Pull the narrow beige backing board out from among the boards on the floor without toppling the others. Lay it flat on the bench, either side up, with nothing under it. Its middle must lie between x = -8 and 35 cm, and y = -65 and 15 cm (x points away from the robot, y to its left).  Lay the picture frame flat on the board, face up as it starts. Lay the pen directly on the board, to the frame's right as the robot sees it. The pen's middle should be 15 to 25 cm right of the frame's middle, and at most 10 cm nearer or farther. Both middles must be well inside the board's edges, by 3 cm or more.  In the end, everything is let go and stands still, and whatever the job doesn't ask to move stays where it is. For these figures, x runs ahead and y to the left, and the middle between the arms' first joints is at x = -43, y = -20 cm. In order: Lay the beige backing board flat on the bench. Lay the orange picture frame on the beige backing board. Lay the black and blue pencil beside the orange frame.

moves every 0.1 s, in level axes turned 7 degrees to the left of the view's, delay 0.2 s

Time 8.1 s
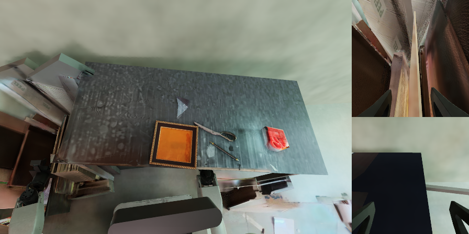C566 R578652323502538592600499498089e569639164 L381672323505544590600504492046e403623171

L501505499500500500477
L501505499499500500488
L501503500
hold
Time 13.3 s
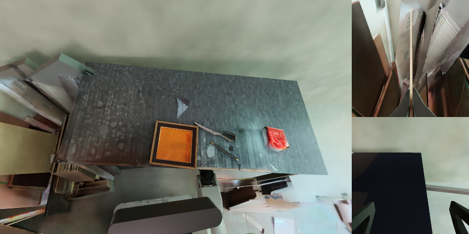C566 R578652323502538592600499498089e569639164 L350607308503529596597477504003e400616163

L476445483509496491498
L478445483510496490498e491493501
L481444483511498489498e487488498
L483444483510499490498
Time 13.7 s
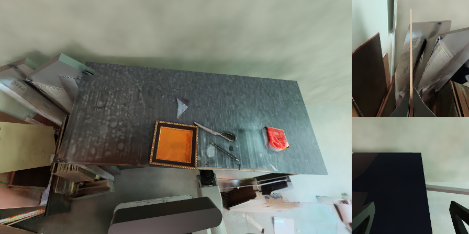C566 R578652323502538592600499498089e569639164 L340583302499515599592461507003e399618167

L487445482510501488498
L490441483512501487498e488489501
L494439482514502487498e486483494
L498441481512503487498
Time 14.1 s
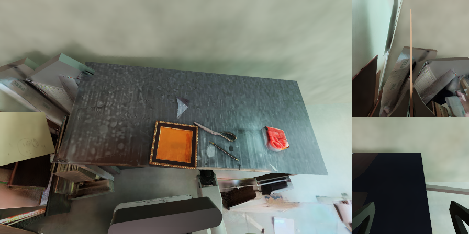C566 R578652323502538592600499498089e569639164 L335561295499500600584445501003e395615168

L504453484511504486498
L512457486513505485498e498493492
L521467492513506485498e502492484
L526478497511505484498e506498486
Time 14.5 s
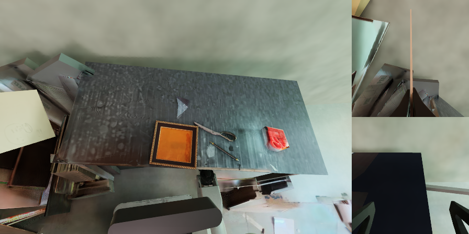C566 R578652323502538592600499498089e569639164 L336541290503483599571431486003e393613168

L531497505506506487498
L533507509504506489498
L532515512502506489498
L529515511502506490498
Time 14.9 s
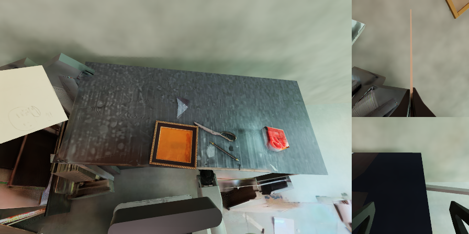C566 R578652323502538592600499498089e569639164 L348537291505474596556421475003e395613165

L528514511501506492498
L528517512500505493498
L519511507500504495498e510510503
L519511507500504495498e511511505
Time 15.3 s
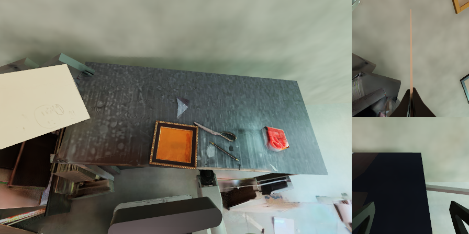C566 R578652323502538592600499498089e569639164 L359544297508474596545415473003e400617164

L522514510500504494498
L527518513500504492498
L521513509499504495498
L517510508500503495498
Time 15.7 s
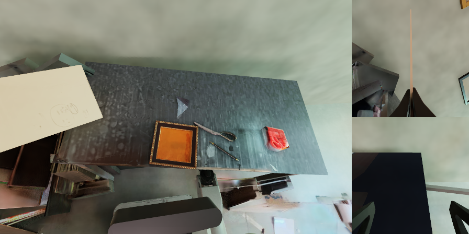C566 R578652323502538592600499498089e569639164 L369551301511476596537411473003e403620165

L520514511499503494498e514515510
L528519515498504493498e517518513
L521511509500504495498
L517508508501502495498
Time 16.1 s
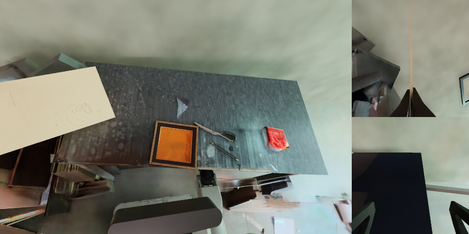C566 R578652323502538592600499498089e569639164 L375558306512479597531408476003e406623166

L519513512499502494498
L527519516498503493498e516515512
L521512510499503496498e517516513
L517508509500502495498
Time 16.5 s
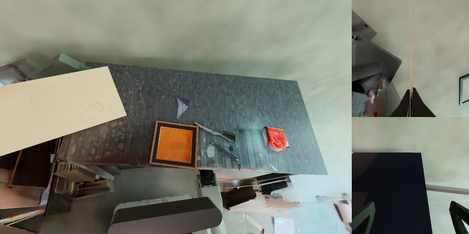C566 R578652323502538592600499498089e569639164 L385566312514482597523405479003e411627169

L521512512499502494498
L527518516498503494498e517513513
L521511511499503496498e518514514
L517508510500502495498
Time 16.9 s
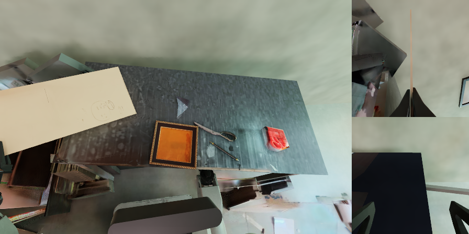C566 R578652323502538592600499498089e569639164 L394573317515486598517403483003e416632173

L522512513499502494498
L528517516497503494498
L521511511499503496498e520513514
L513508508499501496498e523514515
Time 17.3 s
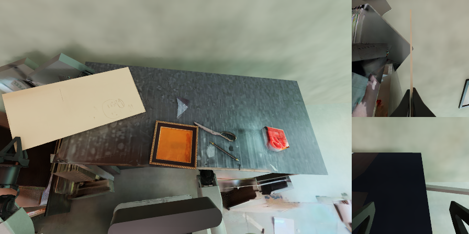C566 R578652323502538592600499498089e569639164 L400578321515488598511401487003e421635176

L513510508499501495498
L514512508498501496498
L513511507498502497498
L506505505e516508510
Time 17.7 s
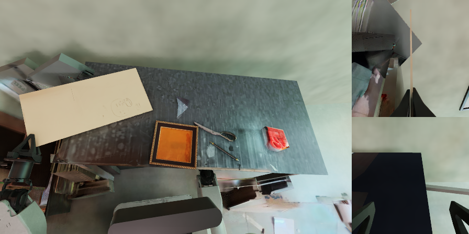C566 R578652323502538592600499498089e569639164 L407585325517493598505400492003e428639180

L504504502500501499498e518509511
L503504501499501498498
L502506500
L502505500499501500498
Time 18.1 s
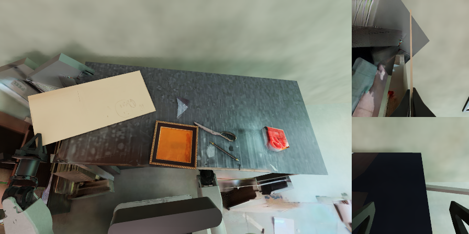C566 R578652323502538592600499498089e569639164 L409589326516496599503400496003e432641182

L502506500499501500498e511504505
L502508500498501500498e514506506
L502508500
L502505500
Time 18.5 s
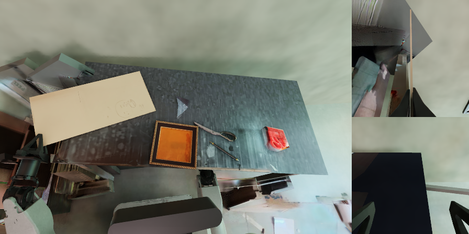C566 R578652323502538592600499498089e569639164 L409591327517498599501400497003e434642183

L502502500
L502502500
L501502500
L501502500
L502502500
L501502500
hold
L501502500
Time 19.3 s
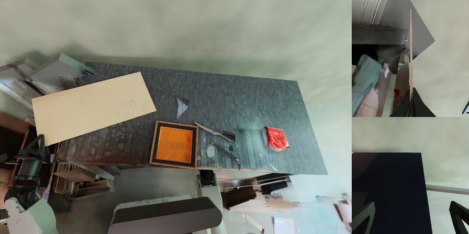C566 R578652323502538592600499498089e569639164 L409591327517498599501400497003e436643183

L501502500
L501502500
L501501500
hold
hold
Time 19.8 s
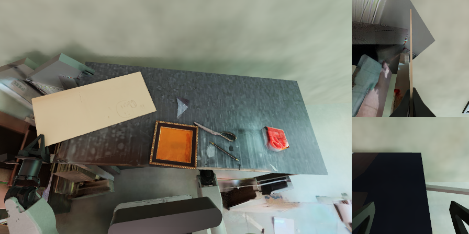C566 R578652323502538592600499498089e569639164 L409592327517498599501400497003e436643183

L501501500499500500540
L501501500499500500540
L500500500500500499540
L499500500500500499527
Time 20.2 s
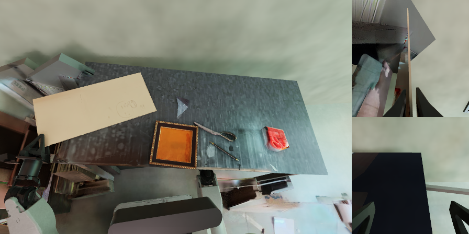C566 R578652323502538592600499498089e569639164 L410592327518498598502400497032e436643183

L499500501500499499514
L498501501499499499505
L498501500
hold
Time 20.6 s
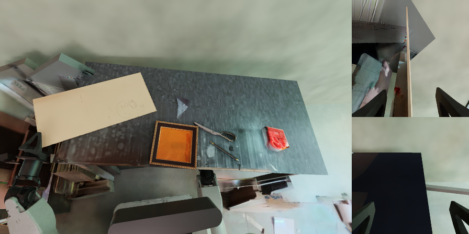C566 R578652323502538592600499498089e569639164 L410591327518498598503400497058e436643184

L498501500
L498501500
hold
hold
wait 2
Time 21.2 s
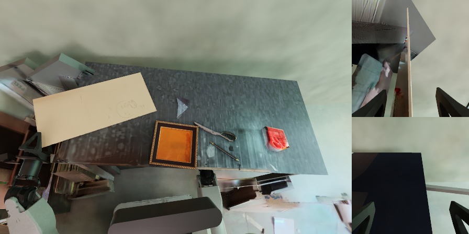C566 R578652323502538592600499498089e569639164 L410592327518498598502400498058e436643184

R497499485500495501460 L494500488501498501500
R493497471500489502460 L489500476501496503500
R493497461499487501475 L486501468500495503500
R497500459498488500495 L487505468499495503500e523497475
